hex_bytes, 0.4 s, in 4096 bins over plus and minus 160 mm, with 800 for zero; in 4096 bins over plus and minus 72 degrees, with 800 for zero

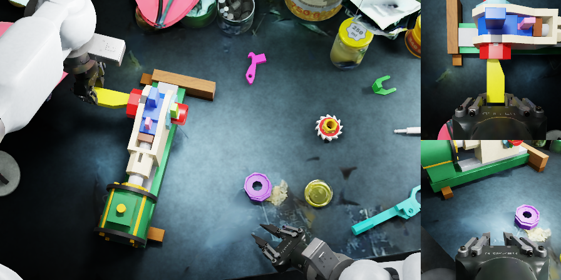R 99 1233 201, -53 70 47, 67 1 74, 25. L -231 1152 469, 2 100 -2, -23 -2 -97, 33. Camera 1278, 0 95 31, 100 0 0

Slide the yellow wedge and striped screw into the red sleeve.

800800800800800800C268B3801804800800800FFF
